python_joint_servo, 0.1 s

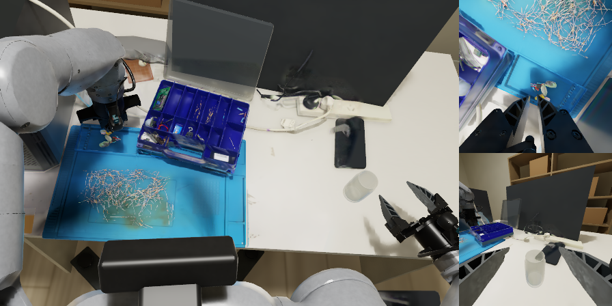R joints 52 61 -34 -87 39 -1 71, 276 -494 147, 92 37 -14, 37 -93 0, 82. L joints -19 -89 76 -64 -31 -36 -34, 509 144 36, 0 0 -100, -38 93 0, 12. Camera 1 0 843, 47 -16 -87, -7 -99 14
right.servo_j([0.899, 1.069, -0.591, -1.523, 0.689, -0.017, 1.231])
right.gripper.move(0.082)
left.servo_j([-0.333, -1.548, 1.329, -1.110, -0.536, -0.626, -0.589])
left.gripper.move(0.012)

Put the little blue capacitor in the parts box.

left.servo_j([-0.312, -1.547, 1.326, -1.094, -0.613, -0.572, -0.635])
